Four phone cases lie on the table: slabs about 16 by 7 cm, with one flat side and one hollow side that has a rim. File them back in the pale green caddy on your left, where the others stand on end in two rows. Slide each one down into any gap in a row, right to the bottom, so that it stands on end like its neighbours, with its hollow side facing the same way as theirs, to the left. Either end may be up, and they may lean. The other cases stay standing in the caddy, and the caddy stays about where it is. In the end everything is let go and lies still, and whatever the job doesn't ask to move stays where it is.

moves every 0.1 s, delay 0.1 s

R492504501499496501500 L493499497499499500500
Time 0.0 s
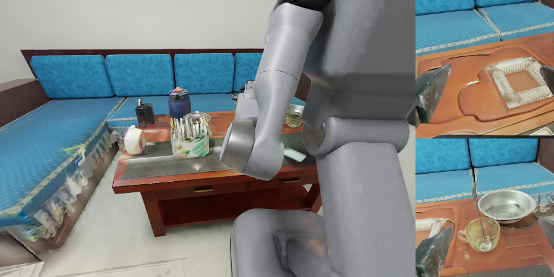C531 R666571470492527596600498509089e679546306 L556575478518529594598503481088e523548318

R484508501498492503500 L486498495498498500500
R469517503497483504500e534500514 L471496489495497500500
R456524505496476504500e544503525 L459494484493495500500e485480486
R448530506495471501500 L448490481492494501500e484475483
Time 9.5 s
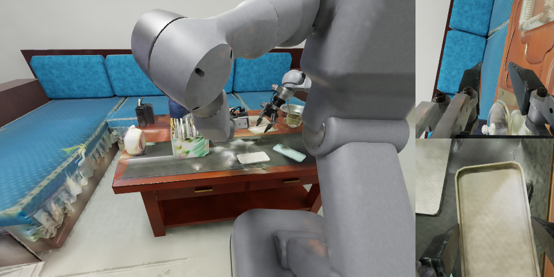C531 R576613459455587481460499592073e686540423 L535580444532517593519595476028e492505309

R510475490500483505490 L532501490502518509500
R515465485500476506490 L545501485502526512500
R517457486501473507490e513466520 L551499481503531511500
R518455485501471508490e511462522 L555496478503535509500
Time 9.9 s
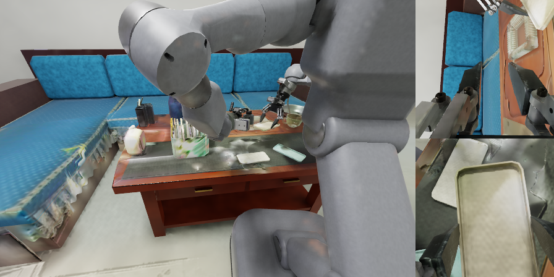C531 R580602453455583467436496577073e689534427 L550580440556521580498597476028e485502317

R522458487502471506490 L554494477503535506500
R519461487501473506490 L552492479504533503500
R512472490501481505490e501472515 L545495486503525500500
R507482495501488503490e502470514 L538499493502517499500
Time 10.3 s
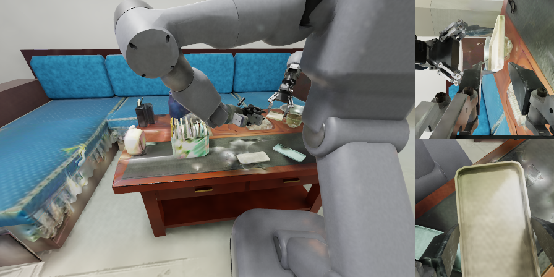C531 R588585446463579451412488547073e691523433 L572578431585523547481597486028e473501336

R506493498501494500490 L531502501501508499500
R503499501 L526503507
Re501482507 L519502507e503517507
Re502477508 L513500505e501509508
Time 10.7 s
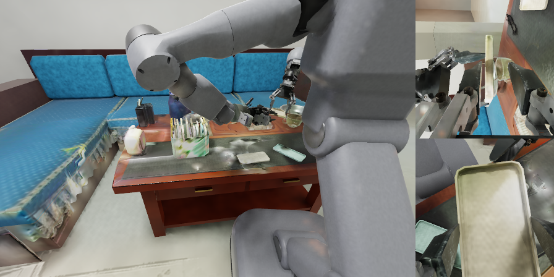C531 R589581445465579449409486540073e692516437 L584580432590522538480597489028e472509344

R504502502 L506500502
R502502501 L502499501
hold
hold
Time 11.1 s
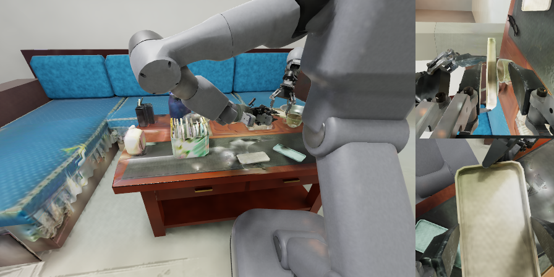C531 R589582445466579449409486539073e692511438 L586580433590522537481597489028e472511345

hold
hold
hold
hold
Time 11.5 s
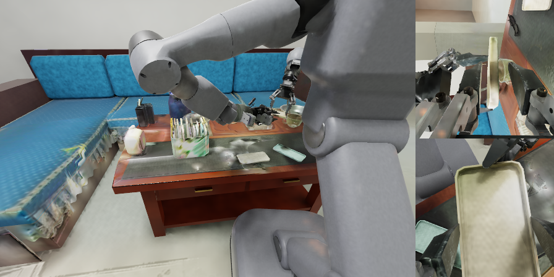C531 R589582445466579449409486539073e693511438 L586580433590522537481598489028e472511345

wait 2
L503499501500501500491
L505499502500501500491
Re500482506 L503499501500500500474
Re500477508 L501499499500500500479
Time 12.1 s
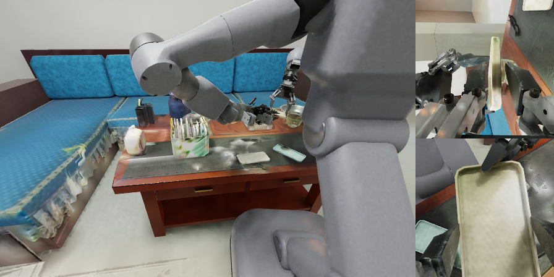C531 R589582445465578449409486540073e692510439 L587580434590522537481598489017e472512346

R504501502 L500500498500500500488
R504502501 L500500498500500500493
R504502501500500499516 L500500498500500500493
R504502501500500499516 L500501498500501500493
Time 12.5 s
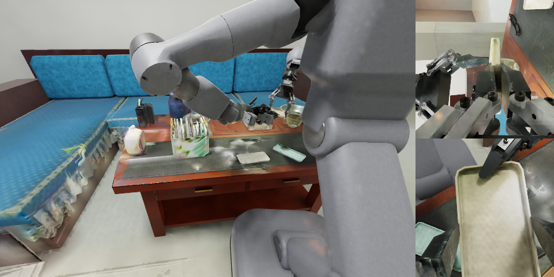C531 R588581445466579449409486539074e692505440 L587579434590522538480598490008e472512346

R507499503500500499513e502479504 Le497496506
R507494503500500500505e503474505 Le497495506
R517488508 L493498502498497499493
R522484509 L488495504496494496493
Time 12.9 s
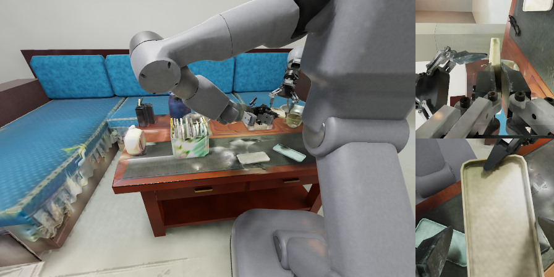C531 R592580446467579449409487539088e694499441 L587579434590522538481598489008e472510346

R531482509 L476490505491488493493
R536481508e523470491 L465486509487483490493
R540486504e524469489 L460485508486481489493
R543492502500501499500 L458484509486480488493
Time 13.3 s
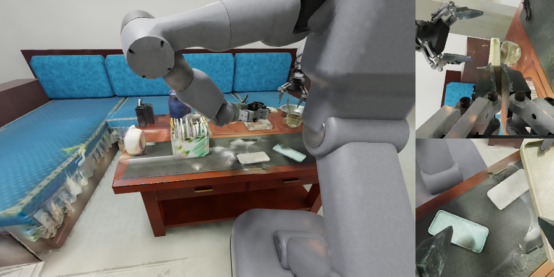C531 R604574450466579449409486539088e701492438 L575574437583516553498596473008e470501343

R531499496495504500500 L458483509485479488493
R518504493492506500500 L458482510485479487493
R498514489487510499500e495497504 L459481509485479487493
R483521485484514497500e486501510 L457482510485479487493
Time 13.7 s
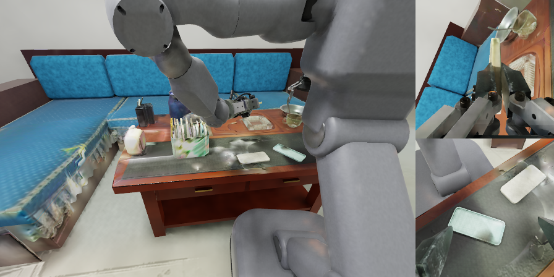C531 R615573449463575445412490546088e707489435 L557567441566515573527586458008e473490332

R474528483484515494500 L459480510486480487493
R466530482484517495500 L459480511486480488493
R462533479487517494500 L460480511486479488493
R462533478490517493500e487516506 L461480511486479488493e527484465
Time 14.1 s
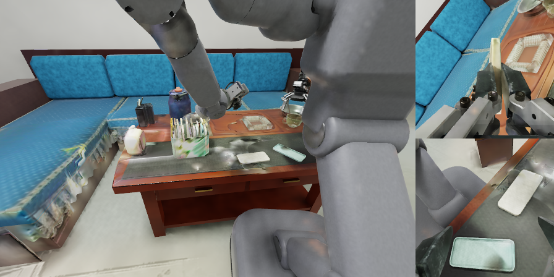C531 R604584443455566440425509566088e702493438 L538560445544521587558568454008e481479319

R461531476494517492500 L462481511486480487493e530491463
R462533475497517491500 L460479513487479487493
R461530473501516492500 L461482513486480488493
R461530472505516492500 L462485512486480488493e520509479
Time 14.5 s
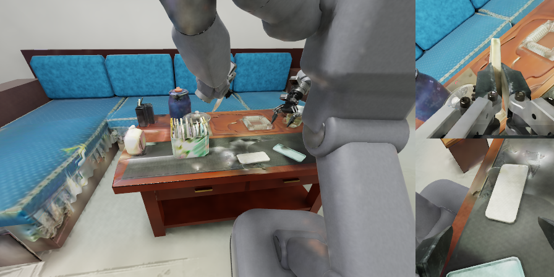C531 R589598437448570451448520583088e698499439 L520553449520535592583544465008e491474308

R461528471509516493500e497525495 L461487513486480488493e517526480
R462527471511515493500e494531495 L460485516488479487493
R466521472510513496500 L460489516488480488493
R470516474510510497500 L459494515487480488493e482526517
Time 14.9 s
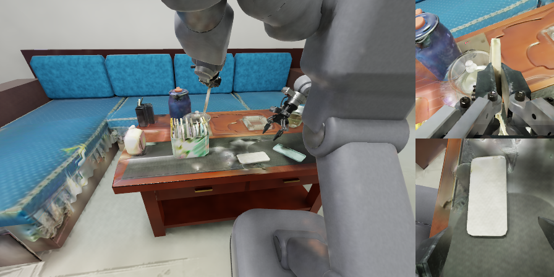C531 R575611431448582477472509596088e696507438 L502550452501552585597520487008e495479304

R480511481507507498500e485515503 L459497515487481489493e476521525
R483505482504504500500e484504506 L461498516489482490493
R494504493502502499500 L471500512492487493493
R499501494 L480500508495492496493e484489521
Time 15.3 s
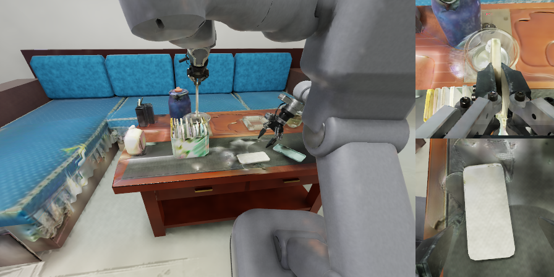C531 R568615425448585491482500598088e692513438 L487550456489568573599503512008e486486312

L491501504497496498493e490485513
Re495491506 L497503501
Re495492505 L501503500
L502503500
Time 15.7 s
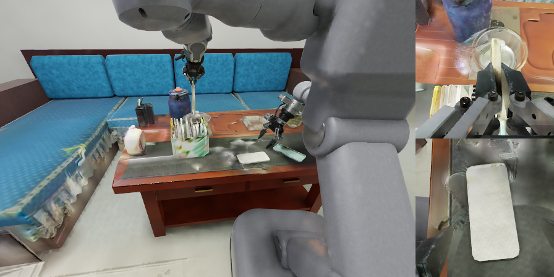C531 R568615425448585490482501598088e690512439 L483549458487570570598501518008e483483316

L502503500
L502503500
L501502500
hold
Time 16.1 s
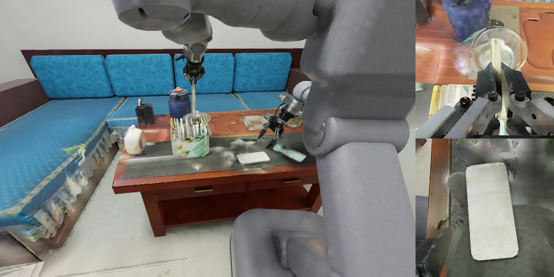C531 R568615425448585490482500598088e690511439 L483550458487570570598501517008e483483316

hold
hold
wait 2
R496505499 L500504500
R493510499 L500508500
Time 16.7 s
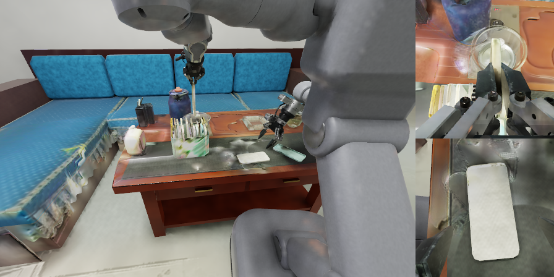C531 R568615424448585490482500598088e689512440 L483550458487570570599501517008e482483316

R485522496e477508506 L500516500e496488507
R479531495e470515506 L500523500e494488509
R478536494 L501531497
R478537494 L501532498
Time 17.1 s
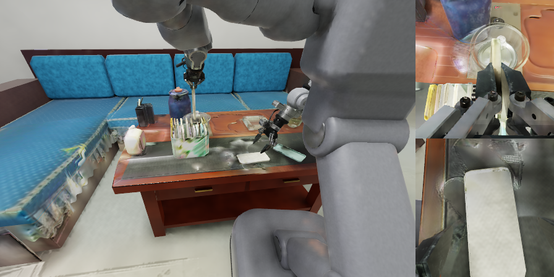C531 R561623423448585490482500598088e681515441 L483557458487570571599501517008e481480319

R484531496 L500534498
R490525496 L499535498
R497516499 L499536497e494512509
R500510499 L500536497e494515509
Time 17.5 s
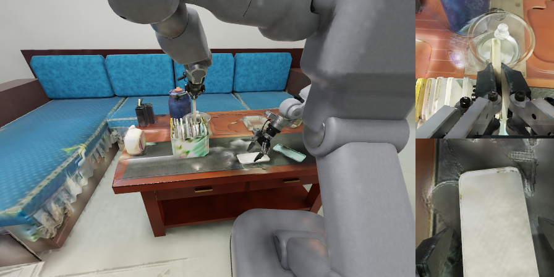C531 R555634422448585490482500598088e673523440 L483570458487570570599501517008e478480324

R500505500 L500534500
R500503499 L500534500
R500502499500499500472 L499535499
R501502499500499500472 L499535498
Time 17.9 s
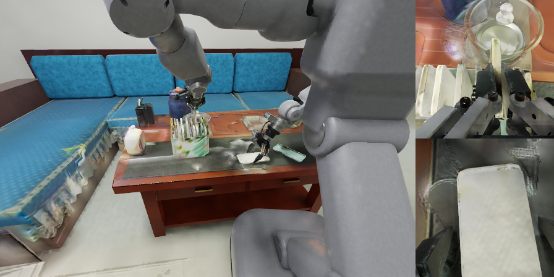C531 R555635422448585490482500598085e672524439 L483583458487570570599500517008e474484329

R501502500500500500479e503505497 L499531498
R501502500500500500488e503505497 L499527498
R501500500500500500488 L499518500e497507509
R501499500500500499488 L499511500e499506504
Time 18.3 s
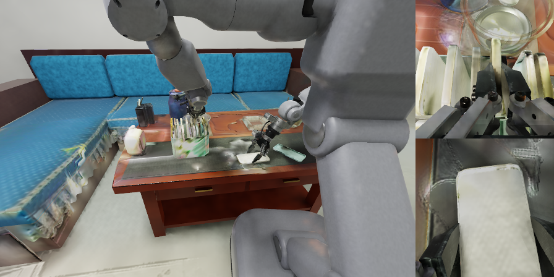C531 R555635421448585490482500598073e673524439 L483595458487570570599500517008e471485337

R501496500 L499504501500500500514
R501493500
R500488502501500501490
R499485505 L500499501500500500494
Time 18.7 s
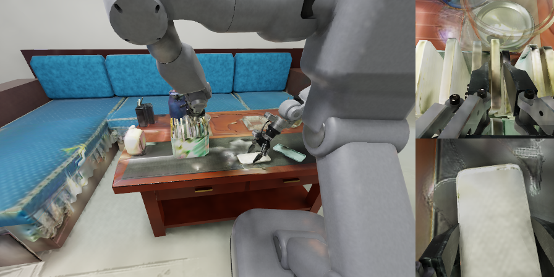C531 R555634421449585490482500598073e673524439 L483597458487571570598501517018e470487338

R499482508500501503490 L500499501500500500491
R498479510500502504490 L501499501500500500493
R499478513500502505490 L501496500
R497477514501503506490 L501494500
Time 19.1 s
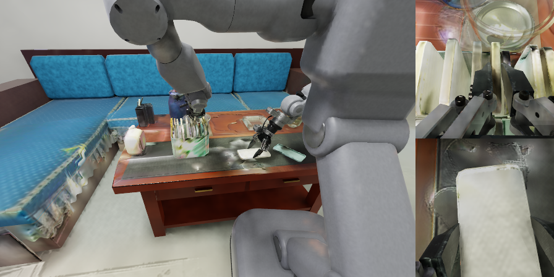C531 R555628423445583491484500599073e677521439 L483597458487571570599501517012e471486337

R499478519501504507490 L500483498
R498477519500504508490 L500474496
R499480519501503507490 L501459494
R499482517501503506490 L503450491
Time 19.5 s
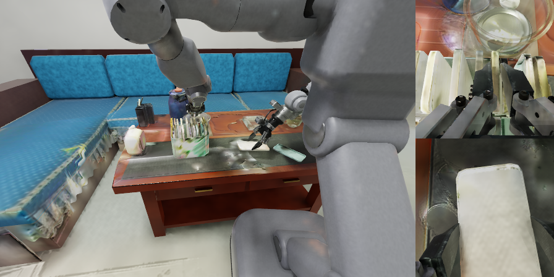C531 R554619430437578494489498599073e683519439 L483589457487571569598501517012e474486331

R499485513501502505490 L504446489501501500540
R499487512500502504490 L504448489501501500540e525496461
R499490508500501503490 L502462491501500500540e519497473
R499492506 L502473495501500500540
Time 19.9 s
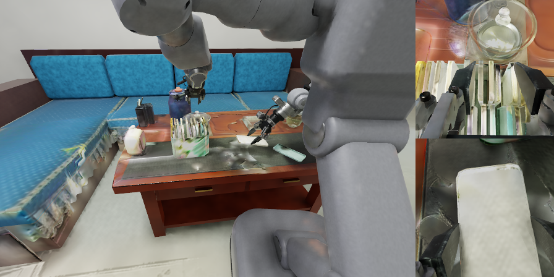C531 R553615435432573496492498600073e687518438 L484570452488571569599500517046e482484317

R500495503 L502488497500501500528
R499497502e504503497 L501496499500500500516
R500498501e503504497 L500501498500500500505
hold
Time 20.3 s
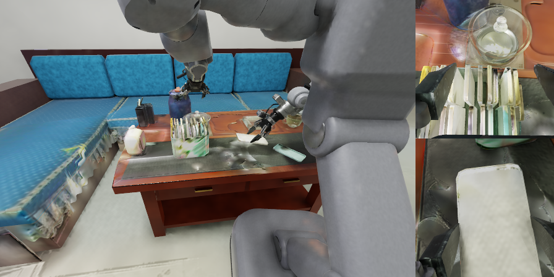C531 R553613436432573497492497600073e688518437 L484565452488571570599500516079e485483313

L500501498
L500501498
hold
hold
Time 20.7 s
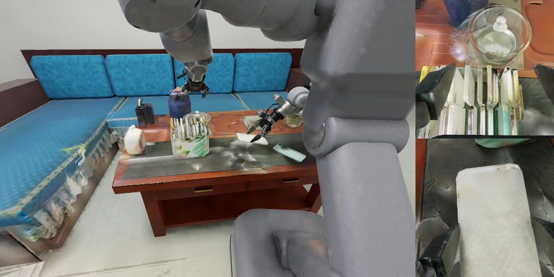C531 R553613436431573497493497600073e688518437 L484565452488571570599500516079e485483313

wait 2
R499493502500502503490 L509499499500502495500
R499485505500503506490 L519498498499504491500
R499469512501506512490 L535495496499507482500
R499456518501509516490 L551493495499510474500
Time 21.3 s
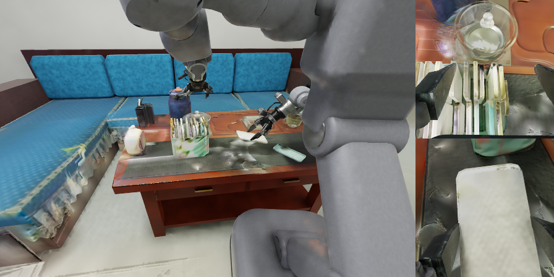C531 R553608437427568499496497600073e692519435 L492564451500572570599489511079e485482313

R500446521500511519490 L557493494498511471460e495494506
R499441521500511520490e531511472 L560492494498512469460e489495515
R499444520501510519490e526514472 L561494494498512469460
R499448519500510519490 L560497494497512470476
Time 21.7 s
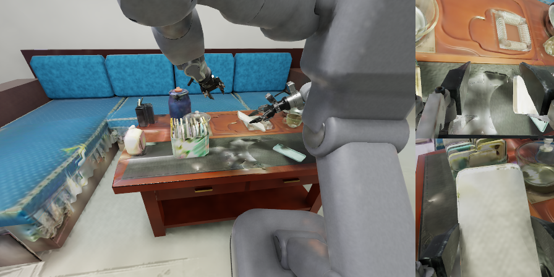C531 R552587446412546511511497599073e704520427 L518560449543562566585447495046e483482316

R499463514500507513490 L551501500498509477487
R500477509500505508490 L540505506499506484495
R500488504500503504490 L530508510499503492500
R500497501 L521511514
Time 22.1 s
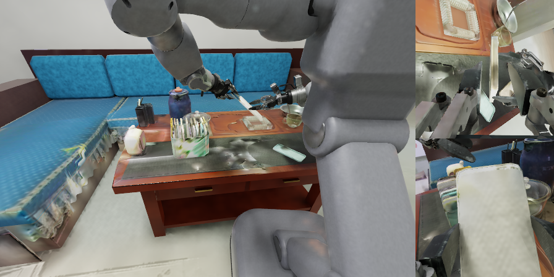C531 R551573451407531519520500598073e708523422 L538561450566547558564424487028e476484326

L514508512e490500523
L510505507e493498517
L504503502
L501501501
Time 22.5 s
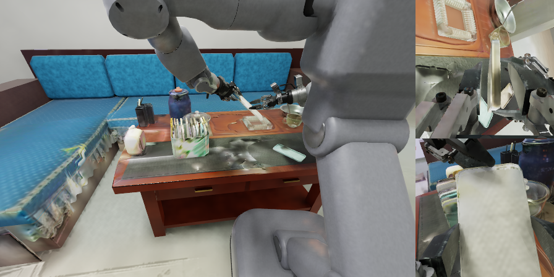C531 R551573451407531519520500598073e709523422 L543563454567546558563424487028e472484334

hold
hold
L501501501500500500491
L502501500500500500491
L501500500500500500475
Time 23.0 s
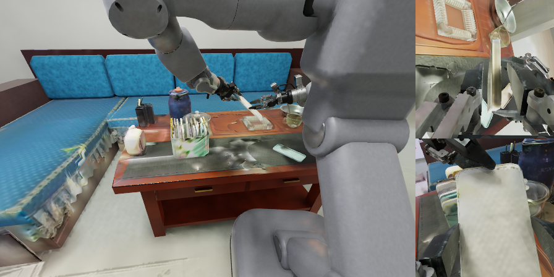C531 R551573451407531519520500598073e709523422 L543564454567546558563424487023e472484335

L501499500501500499479
L500499500501500499488
L500500500500500500493
R501500500500500500516 L500500500500500500493
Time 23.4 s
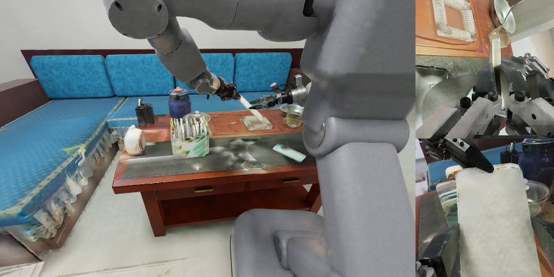C531 R551573451407531519520500598073e709523422 L544564454567545558563423487008e472484335

R501500500500500500516 L500499500500500500493
R509498498500500500513
R518496496500500500505
R535503491497504495500 L491497501500499503493
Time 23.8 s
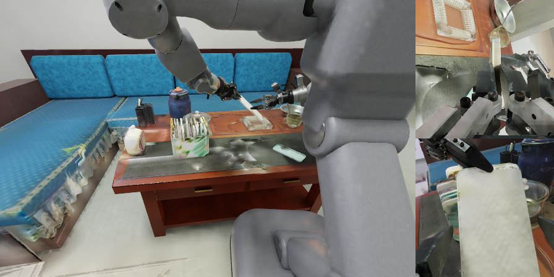C531 R553572450407531519521501598087e711522420 L544564454567546558563423487008e472484334

R548511487494507490500 L482495501500498506493
R554525481490512484500 L463489502501495513493
R556536480487515480500e524497468 L449484502502493518493
R554539474485516479500e517504471 L440478504502492520493
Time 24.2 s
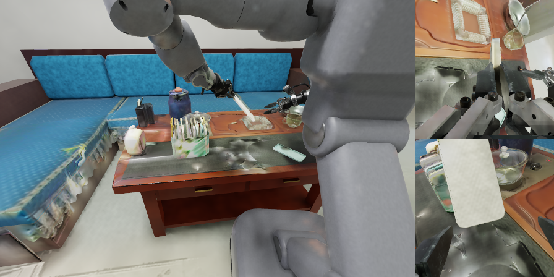C531 R573581447418550528535505593088e722517412 L532561454558554561573432491008e475484327

R553539476486517479500 L438478504502492521493
R551539475486516479500 L435478504502492522493
R552540476486516479500 L435479503502491522493e512485485
R551539479486516480500 L434481504502491523493e509483489
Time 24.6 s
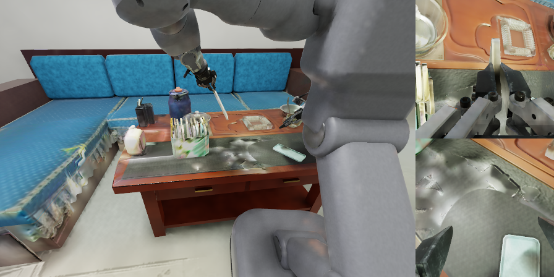C531 R597598439448579532560507580088e725520405 L506554454531567567591458500008e482481316

R547538480487515481500e490507509 L434485502501491523493
R533527486491511486500e490501516 L437491502501492521493
R522518492495506490500 L439496502501492520493
R510508498498503495500 L454500501501494515493
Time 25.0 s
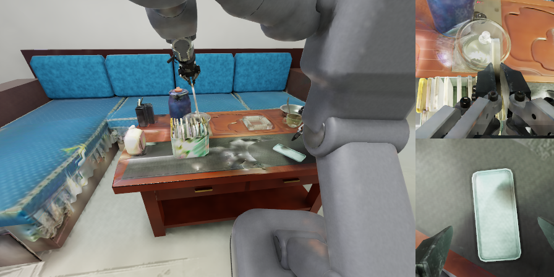C531 R615612432475593526575502566088e723522407 L480549454500572569599489512008e485477314

R503503500e497489514 L471501501501496509493
Re498488513 L487502500500498504493
R501500502 L495502499
hold
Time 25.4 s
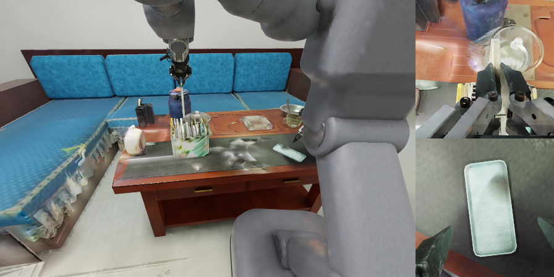C531 R616613432478594526576500564088e721520410 L469549454488571570599500517008e485476314

hold
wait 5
R499505502 L500503501
R497511504 L500507501
R494523508e488501515 L499515500
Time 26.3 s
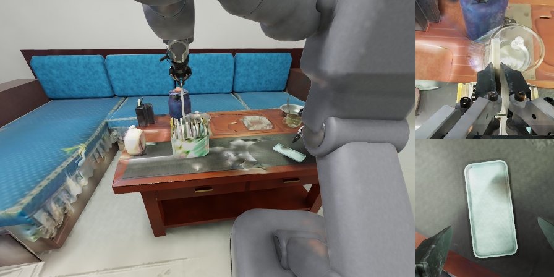C531 R616614433478594526576500565088e720520411 L469550454488571570599500517008e485476314

R491534508499499500500e483504519 L499522499
R492538512 L499528499
R492539513 L500531499
R494533507 L500533498e495515506
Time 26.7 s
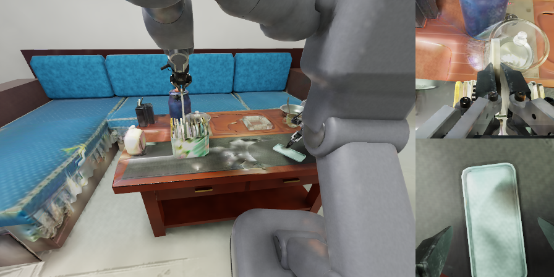C531 R612627437477594525576501565088e714523417 L469559455488570570599501516008e483477316

R497526503e487505510 L500534498e495518505
R499516500e491499510 L500532501
R501508501 L500532500
R501503501 L499533499
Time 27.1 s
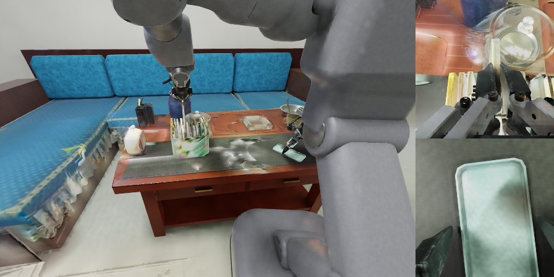C531 R610636438478594525576501565088e710525419 L469572455488571570599501516008e480481320

L499534499e494513510
R500501500500499500472 L499533499e494514511
R500501500500499500472e497494507 L499531500
R500500501501499500479e496494508 L500528500
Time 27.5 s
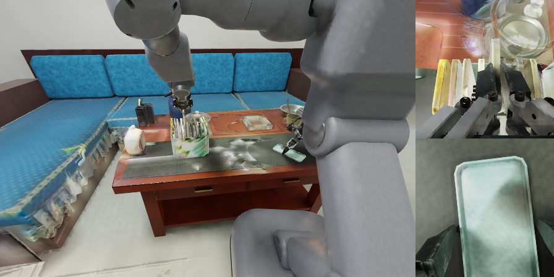C531 R610636438477594525576501565077e709525420 L469585454488571570599500516008e477485324

R500500501501499500488 L499525500
R501500500500500500488 L499516500
R501499499500500500488 L499508500
R500496499 L499503501
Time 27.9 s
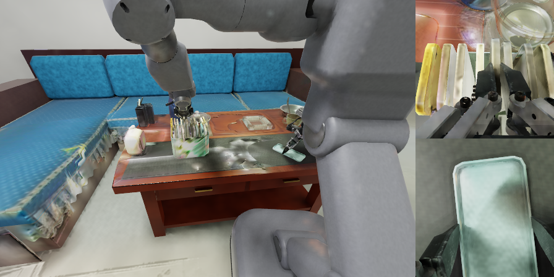C531 R610636438477594525575500566073e709523422 L469594454488571569599500517008e475486329

R500494499e498493507
R499491500e499490508 L499499502500499500514
R499489501 L500499502
R496486502500499500490 L501499502
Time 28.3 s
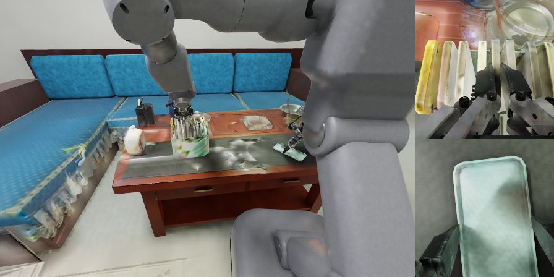C531 R611634438478594525575500566073e709521423 L469595454488571569598500517013e474486329

R495485502500498500490 L501499501500500500494
R492481505501497501490 L501499500500500500491
R491480504501496501490 L500499500500500500493
R490479506501495501490 L499497500
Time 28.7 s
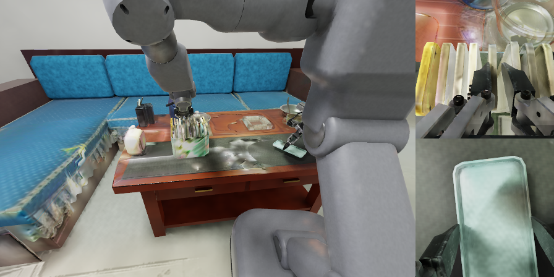C531 R609628438477594524573500568073e709518425 L469594454488571569599500517013e474486329

R489479507501495501490e495479516 L499495500
R487479507501494501490e492476518 L500485499
R487479507501493501490 L501476497
R489483506500494501490 L501462495
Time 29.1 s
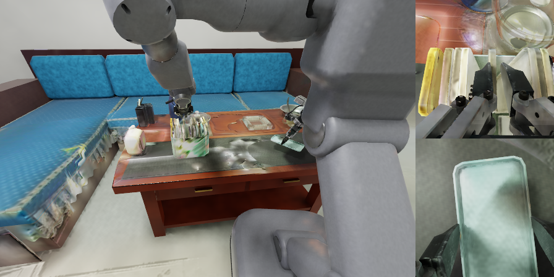C531 R605621441474594523568501573073e707512429 L469590454488571569599501517012e476486326

R490485506501495501490 L502453492e520497468
R491487505501496501490e490479515 L502450491501501500540e522496467
R492489503500497501490e489476516 L502451491502501500540
R496492503 L501465493501500500540
